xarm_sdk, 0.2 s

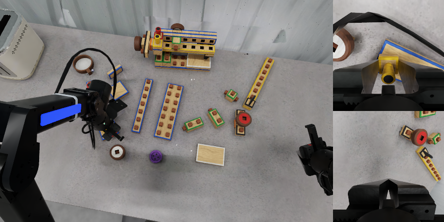R 273 -351 182, 42 0 -91, 85 35 39, 0. L 332 222 28, -1 0 -100, 57 82 -1, 31. Camera 134 1 757, 37 3 -93, 8 -100 0
right.set_servo_cartesian([273.0, -350.7, 182.4, 156.8, 8.4, 108.9])
right.set_gripper_position(0)
left.set_servo_cartesian([332.0, 222.0, 28.2, -179.5, -0.5, 145.3])
left.set_gripper_position(284)

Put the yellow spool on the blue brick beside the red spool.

right.set_servo_cartesian([273.2, -350.9, 182.7, 156.7, 8.4, 109.0])
left.set_servo_cartesian([333.3, 222.0, 45.3, -179.7, -0.2, 145.5])
left.set_gripper_position(0)
